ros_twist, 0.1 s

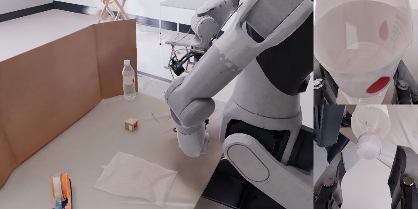R 276 -33 248, 0 0 -100, 70 -71 -1, 55. L 281 -45 99, 39 -91 -14, -92 -40 0, 69. Camera -118 891 779, 46 -71 -53, -84 -54 0

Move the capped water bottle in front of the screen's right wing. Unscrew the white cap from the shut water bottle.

right_twist: {linear: {x: -0.005, y: -0.002, z: -0.038}, angular: {x: 0.00, y: 0.00, z: 0.00}}
right_gripper: {position: 0.056}
left_twist: {linear: {x: 0.000, y: 0.000, z: 0.000}, angular: {x: 0.00, y: 0.00, z: 0.00}}
left_gripper: {position: 0.029}
